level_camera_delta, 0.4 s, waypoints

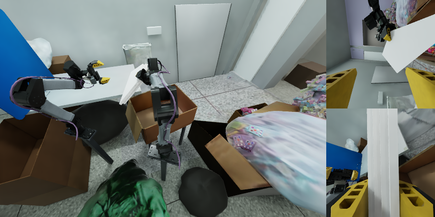R -157 443 698, -64 46 62, 65 75 11, 35. L -386 396 695, 99 -8 12, 8 100 -5, 93. Camera 715, 0 74 68, 100 -1 0

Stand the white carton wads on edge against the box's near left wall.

R517521480499485434485 L499502500494503501501
